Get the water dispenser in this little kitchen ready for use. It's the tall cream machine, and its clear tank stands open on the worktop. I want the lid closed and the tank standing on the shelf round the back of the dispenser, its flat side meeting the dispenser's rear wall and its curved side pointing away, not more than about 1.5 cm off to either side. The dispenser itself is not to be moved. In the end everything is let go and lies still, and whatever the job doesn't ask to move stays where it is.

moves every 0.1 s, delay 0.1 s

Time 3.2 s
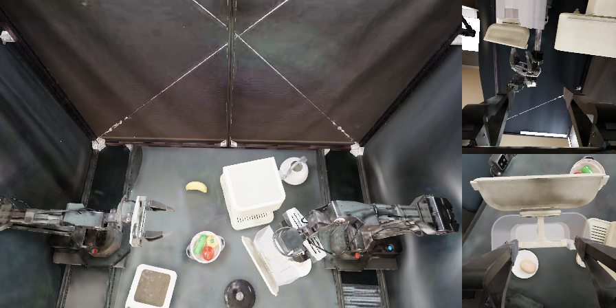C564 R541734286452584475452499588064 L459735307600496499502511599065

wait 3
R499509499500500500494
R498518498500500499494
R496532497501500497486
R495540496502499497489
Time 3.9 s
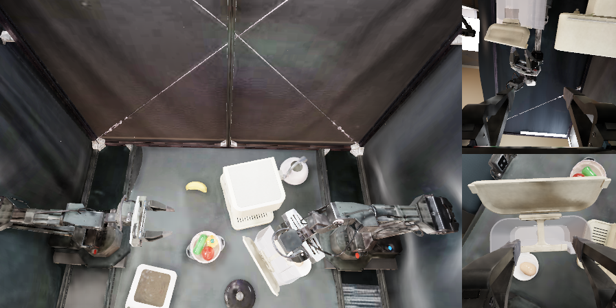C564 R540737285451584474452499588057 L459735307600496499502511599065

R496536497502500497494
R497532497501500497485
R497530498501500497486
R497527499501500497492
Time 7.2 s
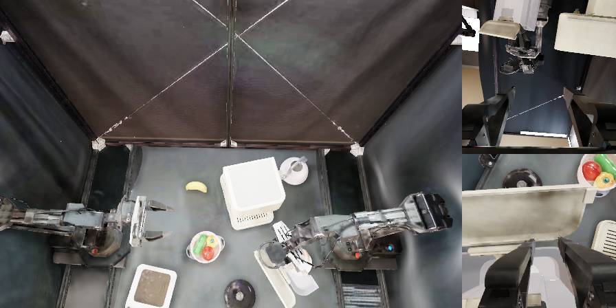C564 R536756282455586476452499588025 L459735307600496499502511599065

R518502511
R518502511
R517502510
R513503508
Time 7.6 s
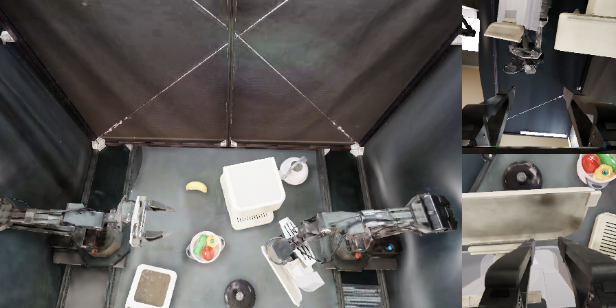C564 R541755285455586477451498587025 L459735307600496499502511599065

R511502508
R510502507
R510502507
R507502505
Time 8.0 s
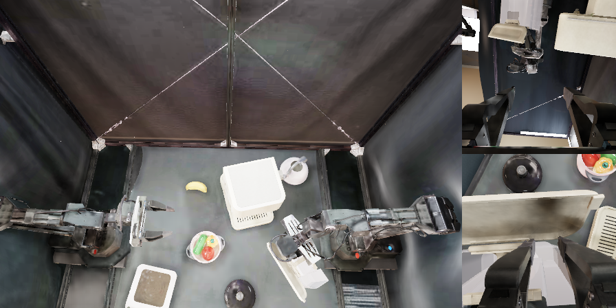C564 R544755287456587477451499587025 L459735307600496499502511599065

R507502505
R508501506
R507501506
R505501504
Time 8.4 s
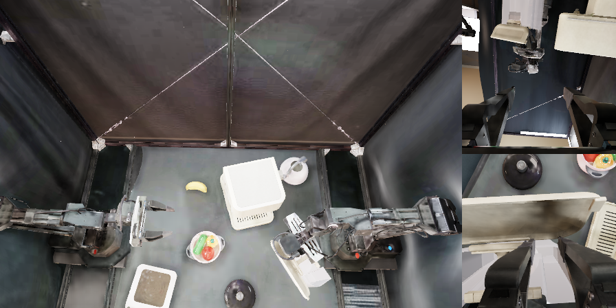C564 R546755288457587477451499587025 L459735307600496499502511599065

R503502502
R501501502
R501501502
R501501502
hold
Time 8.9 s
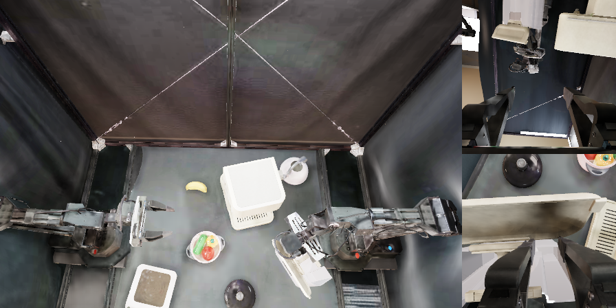C564 R547755289457587477451499587025 L459735307600496499502511599065

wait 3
R500502501
hold
hold
R506496503
R511492506500499500500
R518488501
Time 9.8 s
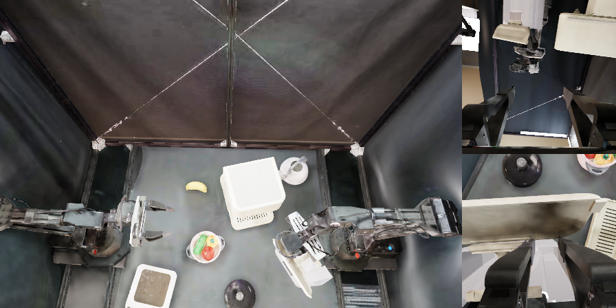C564 R549755289457588477451499587025 L459735307600496499502511599065

R522484495
R523486485500499502505
R522490478500498502505
R518497477500497501500
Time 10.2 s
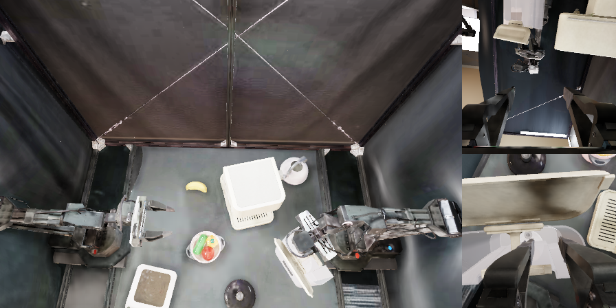C564 R556751288457588477452499588028 L459735307600496499502511599065

R514502480
R509508487
R504511492
R501508496
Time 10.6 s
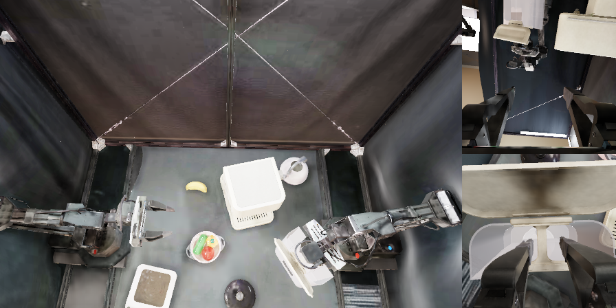C564 R561754282458588477450499586029 L459735307600496499502511599065

R499506498
R499505497
R499505497
R499504497
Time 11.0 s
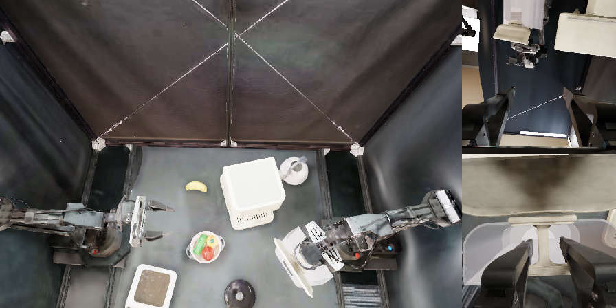C564 R561757282458588477450499587029 L459735307600496499502511599065

R499504497499499501495
R499504497499499501495
R499503497
R499501498
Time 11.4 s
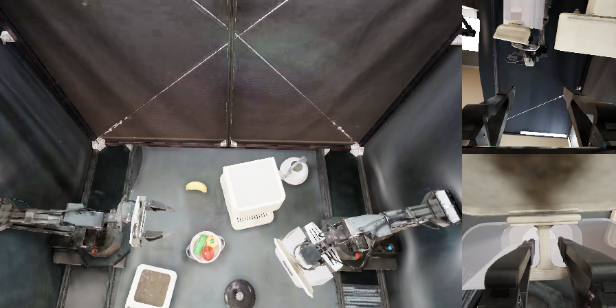C564 R561760282459588477450499587025 L459735307600496499502511599065

R498497498
R498497498
R498496498
R499497498
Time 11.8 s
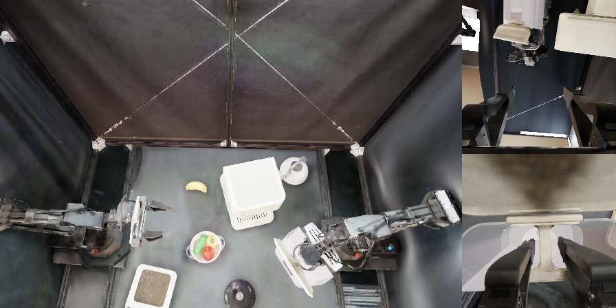C564 R561760282458588476450500586025 L459735307600496499502511599065

R499497498
R499497499
R499497499
R499497499
R499497499
R499497499
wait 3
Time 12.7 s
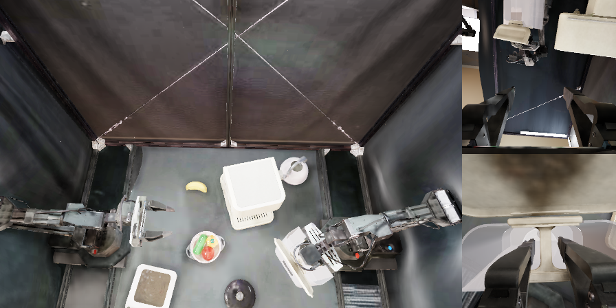C564 R561760281458587476449499586025 L459735307600496499502511599065

hold
R500498499
R501497499
R501498498500500500475
R500499499500501500475
R500500500500501500488
R500500500500500500490
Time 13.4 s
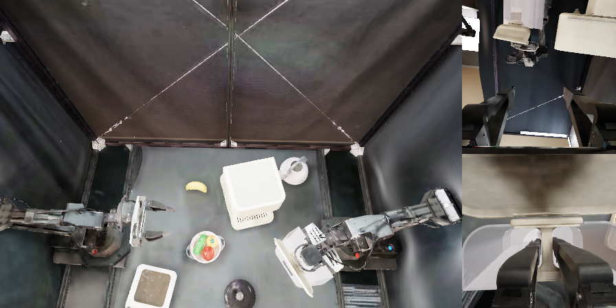C564 R561759281457587476449499586011 L459735307600496499502511599065

R500501500500500499490
R500500500499500500490
R500495500
R500490500
R500476500
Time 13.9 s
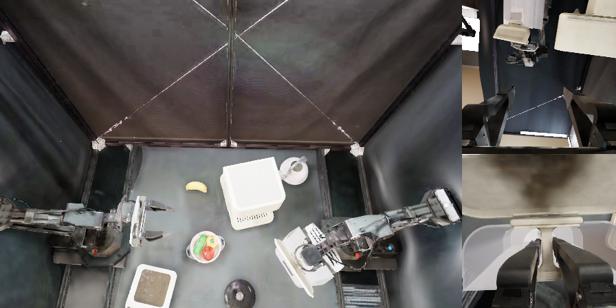C564 R562759281458588476449500586011 L459735307600496499502511599065

R498462500
R496451500499501503490
R495448500499502503490
R496463501500501503490
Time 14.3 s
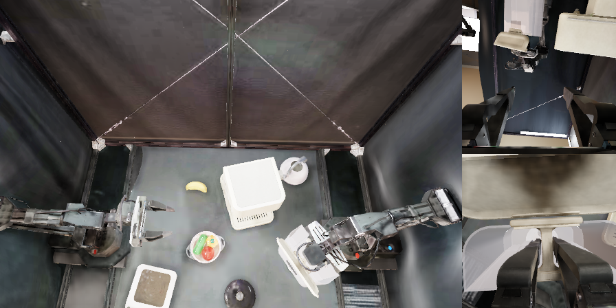C564 R562749281461589476448500586011 L459735307600496499502511599065

R496479500499501503490
R497490500
R497491500499501503490
R497491500499501503490
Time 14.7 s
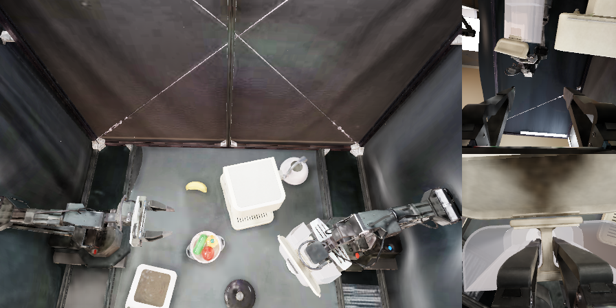C564 R562744281461589476449500586011 L459735307600496499502511599065

R497491500499501503490
R498493499
R499495500
R499496500
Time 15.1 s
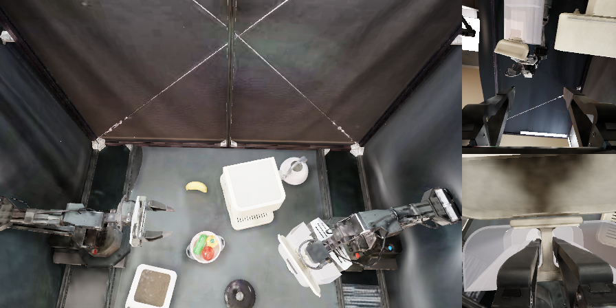C564 R562743281459588476449500586011 L459735307600496499502511599065

R499498500
hold
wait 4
R499497502500507500490
R498494504500514500490
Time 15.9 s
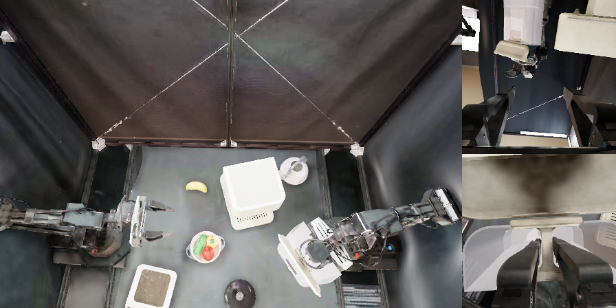C564 R561742281458588477451500587011 L459735307600496499502511599065

R497489505500518501490
R496486507500519501490
R496484512501520500490
R495484516501521500490
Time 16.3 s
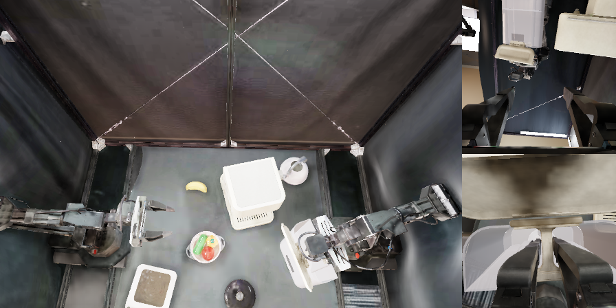C564 R560738283453587485473502596011 L459735307600496499502511599065

R496482521502521499490
R496481525502521499490
R497481532502522499490
R498480538502523500490
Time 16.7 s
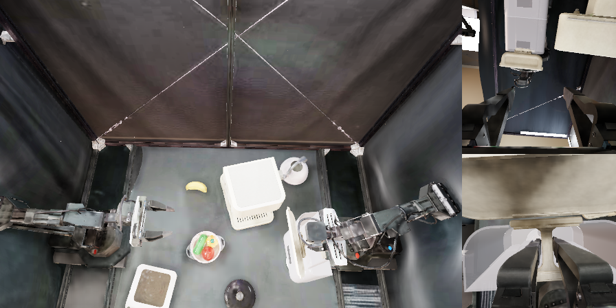C564 R559731289451587496497503600011 L459735307600496499502511599065

R499488529502516500490
R500491530502514499490
R502490533502515498490
R502489536502516499490
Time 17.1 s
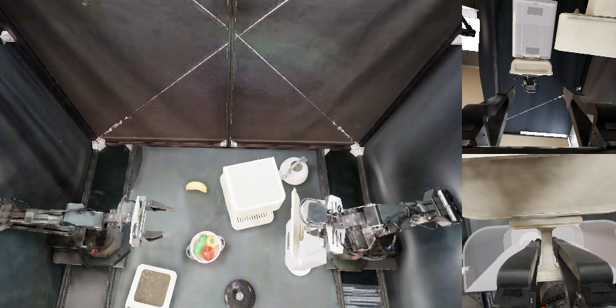C564 R559726299451587506517502598011 L459735307600496499502511599065

R504490539502513498490
R507491540502510498490
R509492544501510498490
R506495531501507499490
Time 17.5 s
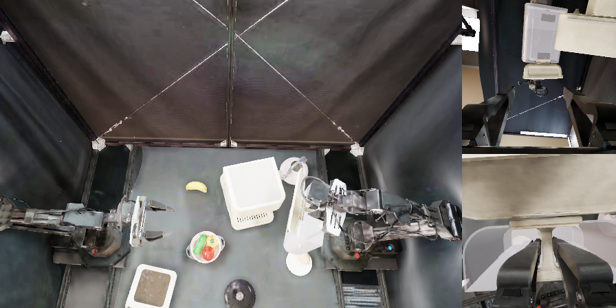C564 R561721312453587515531501595011 L459735307600496499502511599065

R509496529500505499490
R512495530
R516495538499504499490
R512497530499505499490
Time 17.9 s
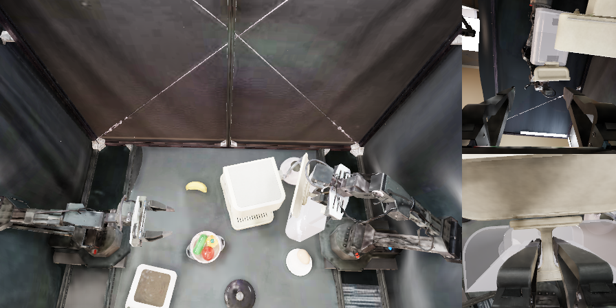C564 R565719323453587518535500594011 L459735307600496499502511599065

R511497527498505499490
R511496527498503499490
R514495535498506500490
R512497528499506499490
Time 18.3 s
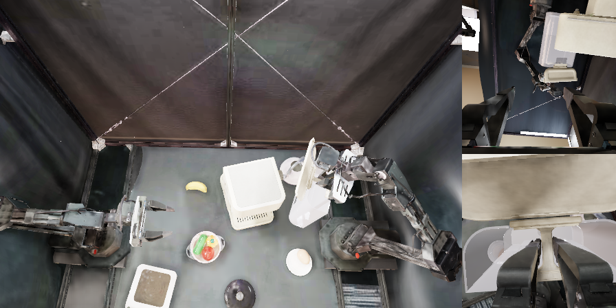C564 R570717334455587521540499591011 L459735307600496499502511599065

R510497527499506499490
R508496529498505500490
R511495537498507500490
R510497528498506500490
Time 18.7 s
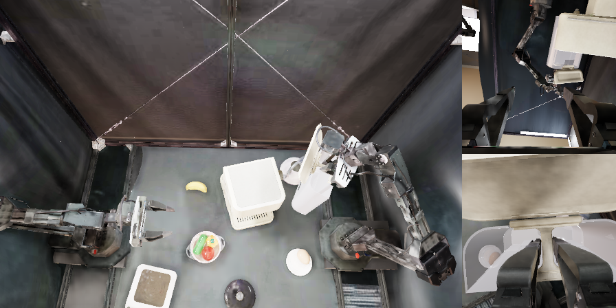C564 R574714345457587525548499588011 L459735307600496499502511599065

R507497527499506500490
R504497530498506500490
R505495537499508500490
R504496541499511500490
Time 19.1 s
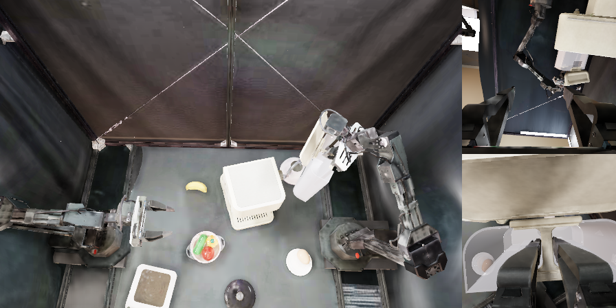C564 R577713357460587528556499583011 L459735307600496499502511599065

R500496541499512500490
R496496537499512501490
R489496535500513501490
R483497534500513500490
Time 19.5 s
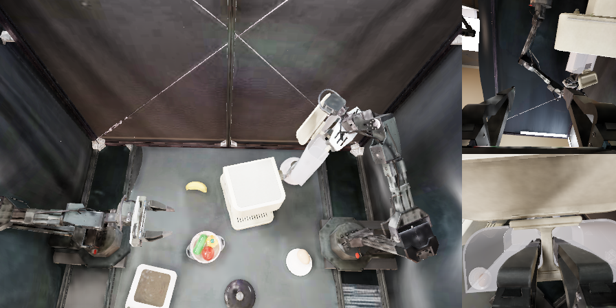C564 R577711371464587533568500574011 L459735307600496499502511599065

R480497529500511500490
R473498523500511500490
R469498522501512500490
R469498519501511500490
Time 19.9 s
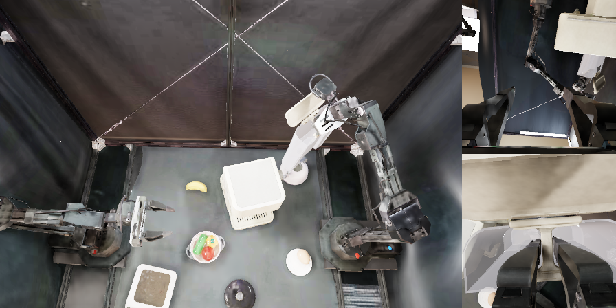C564 R570711382470588538579501561011 L459735307600496499502511599065

R467499515501511500490
R465500512501512500490
R466500509501511500490
R464501503501509499490
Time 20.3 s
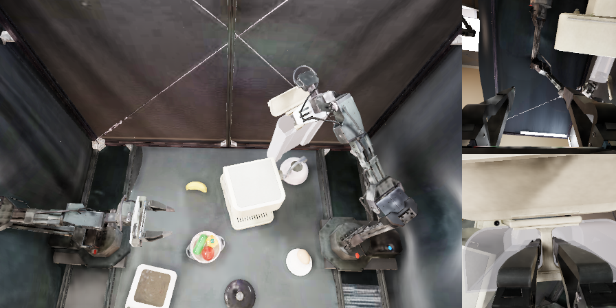C564 R558712389475588541588502548011 L459735307600496499502511599065

R464503499501509499490
R467503495502508499490
R467504491502508499490
R467507489502508499490
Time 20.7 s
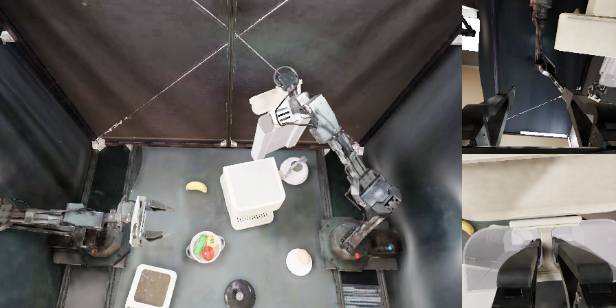C564 R544715390480588543592502538011 L459735307600496499502511599065

R469508488502507499490
R471509486502506500490
R473512485502506500490
R474512484502506500490
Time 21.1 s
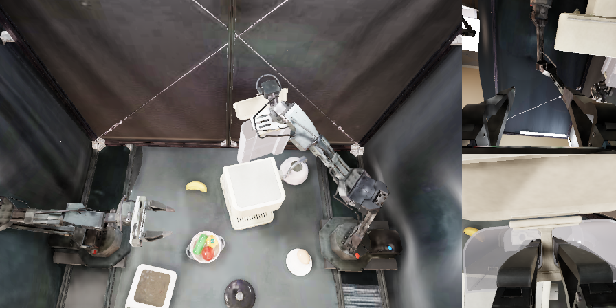C564 R531720386484588544595502530011 L459735307600496499502511599065

R477518484502506499490
R480522483502505499490
R484523485502504498490
R490518488502503498490
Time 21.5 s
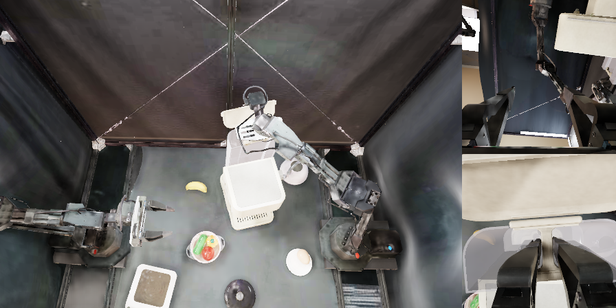C564 R521728381486588545597503524011 L459735307600496499502511599065

R495514490502502498490
R499512492502501498490
R501510494503501498490
R501507493503501499490
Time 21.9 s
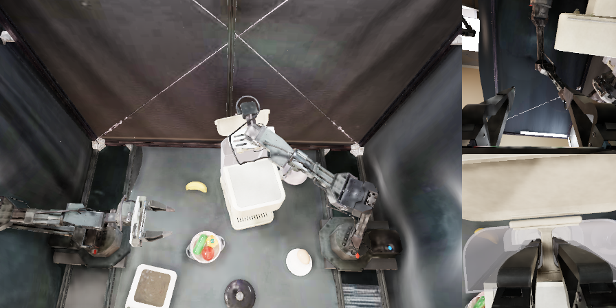C564 R517735378488589544598503522011 L459735307600496499502511599065

R502503494
R503501494
R504499495
R504498495
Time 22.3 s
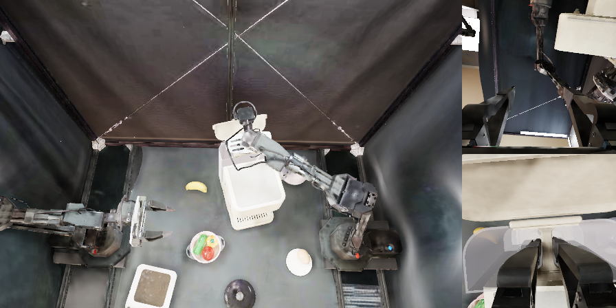C564 R515740376488589544598502521011 L459735307600496499502511599065

R504497495
R505494495
R506493497
R507492498
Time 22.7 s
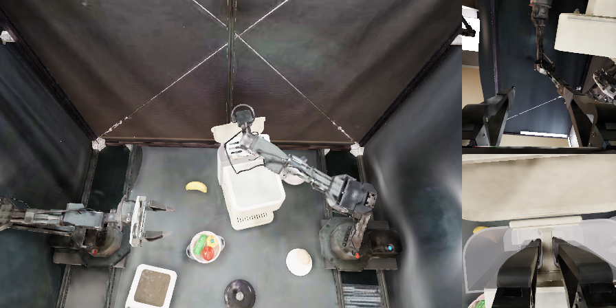C564 R514742375488589544598502521011 L459735307600496499502511599065

R508491499
R507490498
R508490499
R507489499
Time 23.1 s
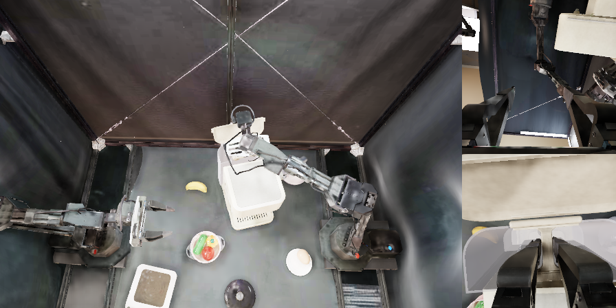C564 R514743375489589545598501521011 L459735307600496499502511599065

R505488498
R503491498
R502496499
hold
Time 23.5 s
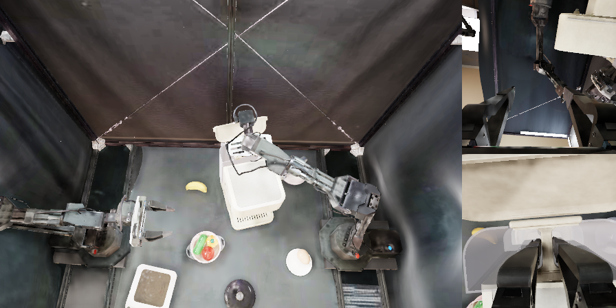C564 R515740375489588546598502521011 L459735307600496499502511599065

hold
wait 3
R503502500497502500490
R505505499495503500490
R506509498495504500490
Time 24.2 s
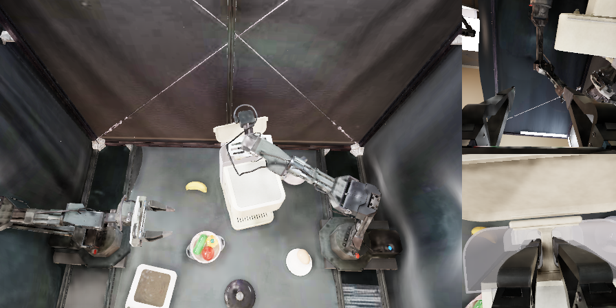C564 R516740374489589545598502521011 L459735307600496499502511599065

R506511500496504500490
R505510501497502500490
R503510501
R501509500
